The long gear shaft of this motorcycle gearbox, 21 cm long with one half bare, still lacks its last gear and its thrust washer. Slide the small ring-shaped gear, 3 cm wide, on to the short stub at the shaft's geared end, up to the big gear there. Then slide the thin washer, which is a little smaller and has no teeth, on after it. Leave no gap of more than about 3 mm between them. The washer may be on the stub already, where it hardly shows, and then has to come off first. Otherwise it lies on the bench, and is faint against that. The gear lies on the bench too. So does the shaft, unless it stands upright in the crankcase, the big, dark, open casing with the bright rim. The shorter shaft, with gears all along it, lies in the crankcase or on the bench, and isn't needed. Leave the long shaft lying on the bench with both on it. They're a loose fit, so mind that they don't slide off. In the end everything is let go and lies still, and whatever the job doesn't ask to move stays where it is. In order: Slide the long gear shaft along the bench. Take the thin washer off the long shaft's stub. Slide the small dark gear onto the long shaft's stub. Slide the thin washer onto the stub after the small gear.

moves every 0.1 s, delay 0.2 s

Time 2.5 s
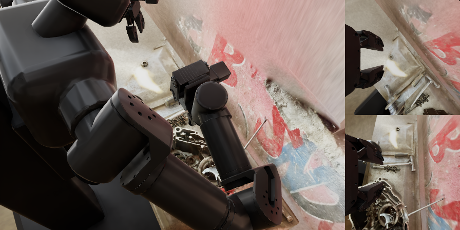C556 R509685381497598522546521414063e535634285 L465685476514599499478502402053e386613461

R487504511498501504500e509491517 L498502499500502505500
R487503510498501504500e511488517 L499503499500502505500
R493503507498501503500 L499502500501501504500
R492502507498500503500
R494502506 L499500500500500502500
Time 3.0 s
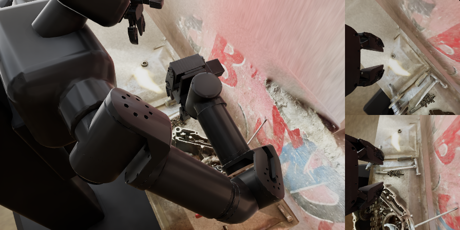C556 R502687386490598518542521412063e538632294 L464687475505600499474501403048e392609464

R495502504499500502500e510486508 L499500501500500502500
R495502503e512481508 L499501501501500502500
R500502502499501500500 L499500501501500502500
R496502502 L499500501
R495501504499500502500e507488509 L499500501500501502500
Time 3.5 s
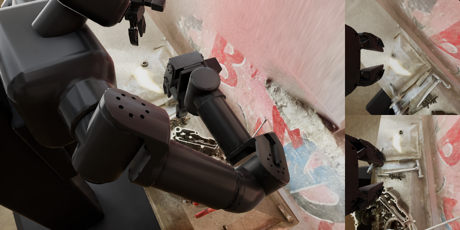C556 R500688389487598517541521411063e541628298 L464687475502600500473500404048e395606466

R496501503e510483508
R502501501
hold
hold
hold
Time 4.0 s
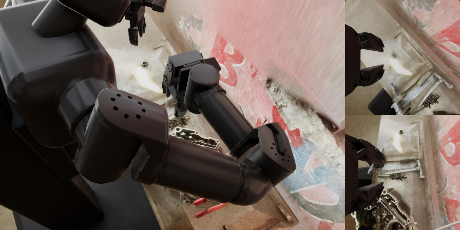C556 R499688390485598516540521411063e543625301 L464687475500600500472500404048e396605466

hold
R498514503497501496492
R497529506494503492492
R494528504494502494494
R496526501494501496495e500495523
R499524501495501496500e502490523
R501522500496501495500
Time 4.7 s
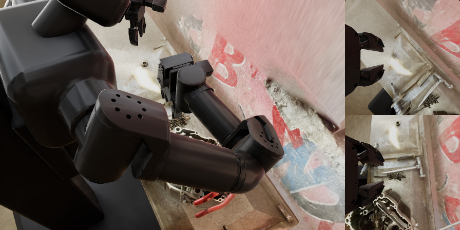C556 R497699392493599509539511408055e541627309 L464687475500600500472500404048e396605467

R501515499497501497500
R500512499e501493511
R500512499498500499500e503489511
R502510498498499498500
R501508499
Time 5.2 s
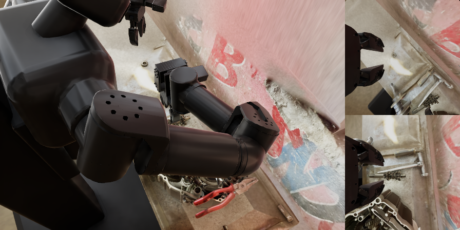C556 R497706392498600505538505408054e541625316 L464687475500600500472500404048e396605467

R500507499
R499507499499500499500e501492509
R499507499e502490511
R502505500
R502505499
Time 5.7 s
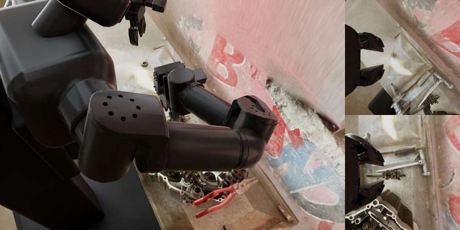C556 R497710391499600503538503408054e541622319 L464687475500600500472500404048e396605467

R500503500
Re500497504
Re500497504
hold
hold
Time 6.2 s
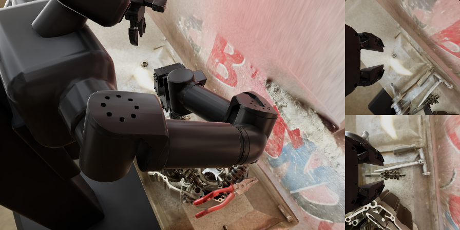C556 R497712391499600502538502408054e541621320 L464687475500600500472500404048e396605467

hold
R512501504504500502500
R526503508508500504500
R535509507511501504500
R531514505514501505500
R520519501510501504500
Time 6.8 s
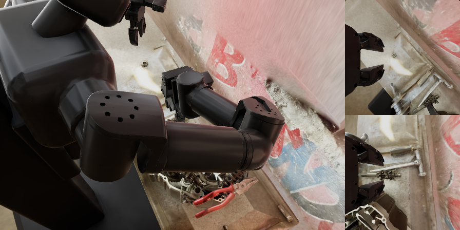C556 R505713394494599514539515409054e543620315 L464687475500600500472500404048e396605467

R511523500505501503500
R502519502
R502516501e494511501
R499508502500500499460e496509501
R500502500500500500460
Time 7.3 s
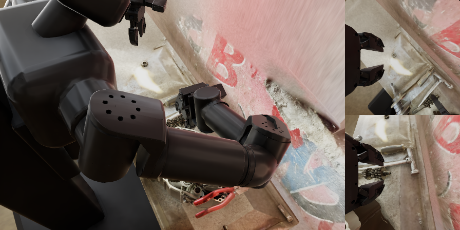C556 R510722396490596524537526411054e544621307 L464687475500600500472500404048e396605467

R501499501500500500460
R501499501500500500460
R501499501500500500460
R501499501500500500460
R506498502500498500490
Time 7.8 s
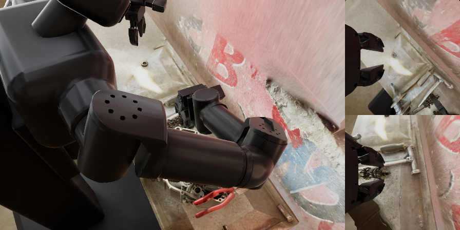C556 R510723396490597524537526411045e543623308 L464687475500600500472500404048e396605467

R511496502500496500490
R517497504500494499490
R519498505501492499490
R520500504501490500490
R521501503500490500490
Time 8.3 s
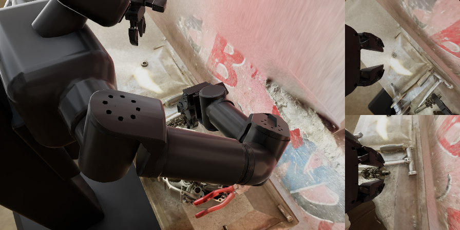C556 R513722396488597523544526414045e544621309 L464687475500600500472500404048e396605467

R519502502499494499490
R516503502500497498490
R508503500500498499514
R505502499499500499511
R503502498499500499509e499504498
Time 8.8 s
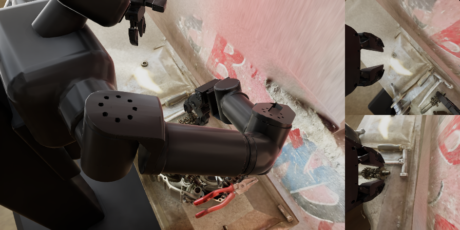C556 R520722398485596522555527421045e545617313 L464687475500600500472500404048e396605467

R500502498e499504497
hold
R502501499
hold
R493498493497500498500
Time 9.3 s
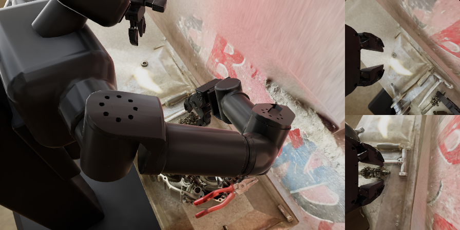C556 R521723398486597521555526420054e545618313 L464687475500600500472500404048e396605467

R485494488494500496500
R485495492496500498500
R487495494496499498500
R488495491495500497500
R485495493496499497500
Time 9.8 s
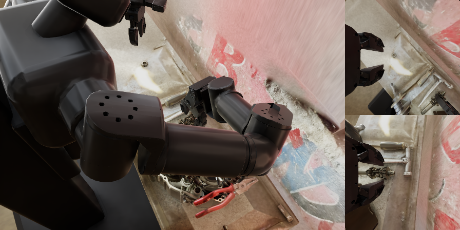C556 R518721394491599514555517418054e545618313 L464687475500600500472500404048e396605467

R490497495497499499500
R492498497498499499500
R494498496498500498500
R492497496498499499500
R493498496498499499500
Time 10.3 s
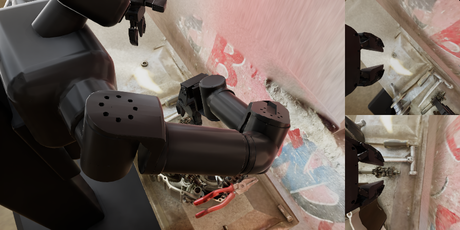C556 R514719391494599509556511418054e545618314 L464687475500600500472500404048e396605467

R493498497498500499500
R493498497498500499500
R493498497497499499500
R494499497e497506500
R497499500e498506498
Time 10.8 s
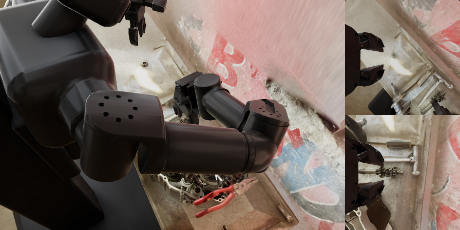C556 R511718389497600505556506417054e544618314 L464687475500600500472500404048e396605467

hold
hold
hold
hold
R499507501501502499500
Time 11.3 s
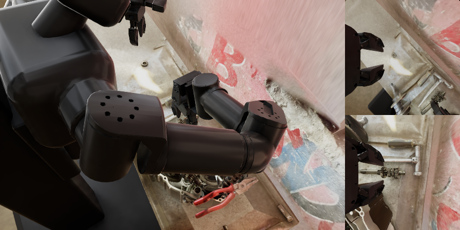C556 R510718389497600504556505418054e543620315 L464687475500600500472500404048e396605467

R498514501501503498500
R495516500500503499500
R496515500
R498511500
R499507500
R498504500501500500460 Le501494501
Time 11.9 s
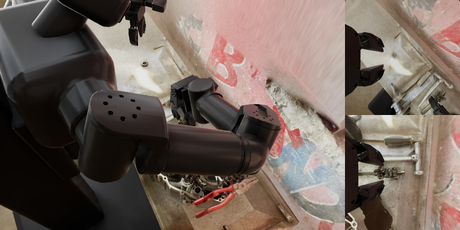C556 R510724390499600505553505415054e542623315 L464687475500600500472500404048e396605467

R498502500501500500460 Le501494501
R498501499500500500460 L500498502
R499501498499500500460
R499501498500500500460
R499501499500500500460
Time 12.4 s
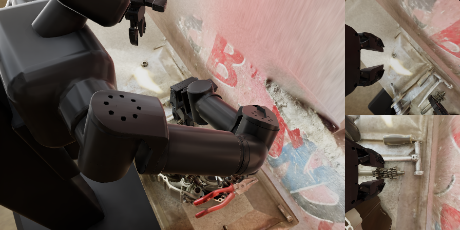C556 R510725390499600506553505415040e542623315 L464687475500600500472500404048e396604467

R499486500500500499490
R500471502501500498490
R500460508504499497490
R501471511504499498490e504494495
R499477512505494498490e503495497
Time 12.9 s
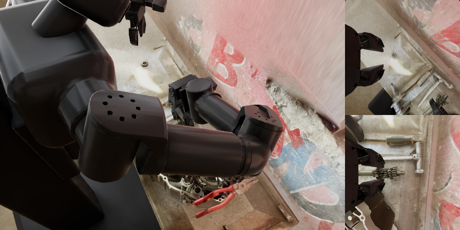C556 R510717389502600506553504415040e543621314 L464687475500600500472500404048e396604467

R498476514507490498490
R497477518510486497490
R497482521511484497490
R495486518510483498490 L505498492498503496500
R495487517509483497490 L510495483495507493500e489487499
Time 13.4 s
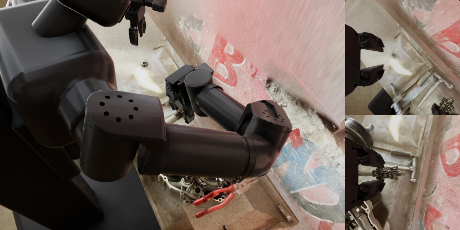C556 R508709395504598518569511428040e545617313 L464687475500600500472500404048e396603467

R496487517509483497490 L511494480494508493500e488486499
R495487518510483497490 L512493481495508493500
R494487518510483497490 L512494480495509492500
R494487517510483498490 L511494479494509492500
R495487517510483498490e502496499 L510494480494508493495
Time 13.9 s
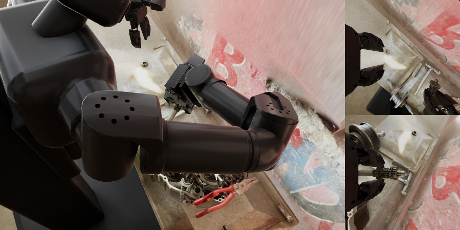C556 R506705401501595533586516452040e547612313 L470685466511599490460496408048e391599466

R496487516510483497490e501497498 L511494480494508493495
R496487516510484498490 L511494479494509492495
R496487516510483498490 L510494479494509492500
R497488514510483497490 L509495478494508493500
R497489512509484497490 L510495478494508493500
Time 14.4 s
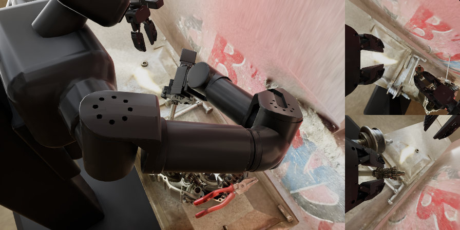C556 R502700409490587548598517489040e548609313 L477681455525594476444494417043e386595465

R497490511509484498490 L510495478494509493500
R497489511510483498490e501498494 L509496479494509493500
R498491509510483497490e501500492 L509496481494509493500
R496490510510484498490 L509496481494508493500
R495489510510484498490 L510496480494508493495
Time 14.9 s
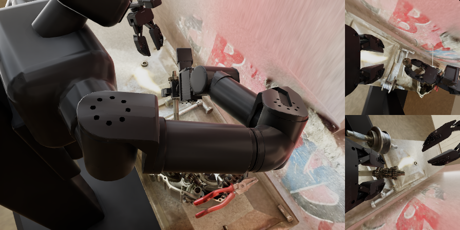C556 R501698412480581555598512519040e549607311 L483678445532587463432494427043e384594464

R497490509510483498490 L510496479494509493495
R499492507506490499490 L506498487497505496500
R500493507505493499490 L505499489497504497500
R499491509507490499490 L507497486496506496500
R498491509507490499490 L506498486496506496500
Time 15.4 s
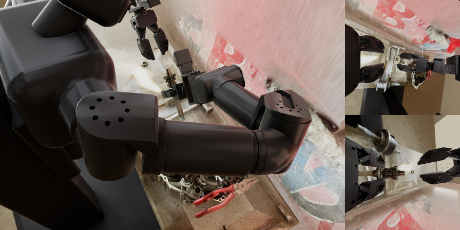C556 R500697414468574558590505544040e549606309 L487675437536579451423496436038e384595464

R501493507504495499490 L503500492498503498500
R500493505e500503498 L502500493499503498500
R499493505e500503498 L504499492498503497500
R498492506 L503499492498503498500
R498491506 L502500493498503499500
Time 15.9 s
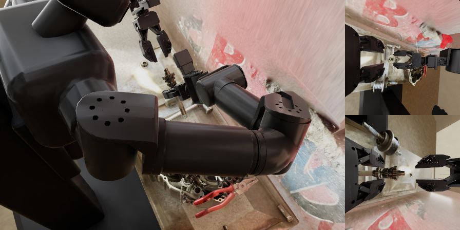C556 R500696415463572558585501553040e549606309 L490674432538575445418499442038e386597464

R499491506 L503500493498503498500
R499493505 L503500494499502498500
R500496503 L502500494499502499500
R500498501 L502500494
L501500496
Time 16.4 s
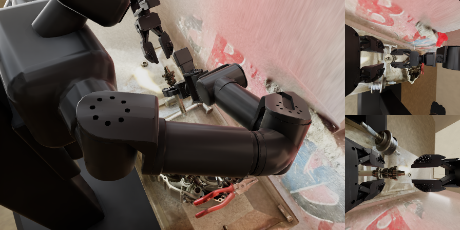C556 R499695416462571559585500553040e549607309 L492673429538572442416500446038e387598465

L500500498
L500500498
L500500498
L500500498
hold
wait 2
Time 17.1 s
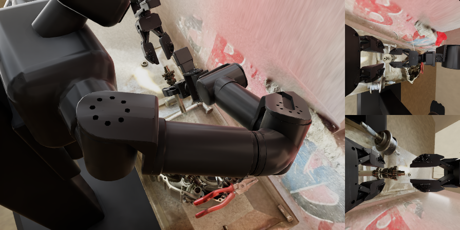C556 R499694417462571559585500553040e549606309 L492673429537572441416500446038e387598465

hold
L501502499
L501504497
L501505497
L501504497
L501504497
L501505497
L501506496
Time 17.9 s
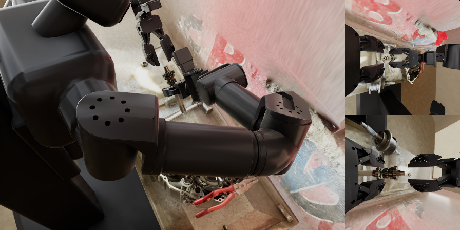C556 R499694417462571559585500553040e549606309 L493674427537572441416500446038e388600465

L501505497
L501504497
L501504497
L501505497
L501505497
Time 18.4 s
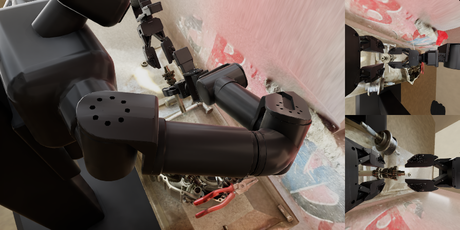C556 R499694417462571559585500553040e549606309 L494676426537572441416500446038e389601465

L501505497
L501505498
L502505497
L501505498
L501505498
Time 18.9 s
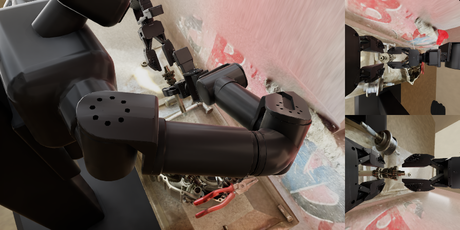C556 R499694417462571559585500553040e549606309 L494677424537572441415500447038e390602465

L501505498
L502505497
L501504498
L501504498
L501505498
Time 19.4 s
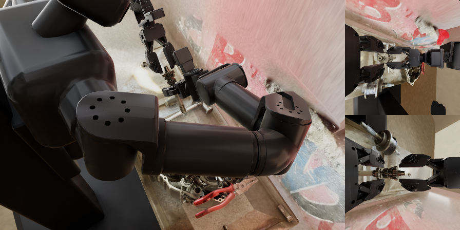C556 R499694417462571559585500553040e549606309 L495679423537572441415500447038e391604465

L501505498
L501505498
L500500500
R498499501 L500500500
R498499501
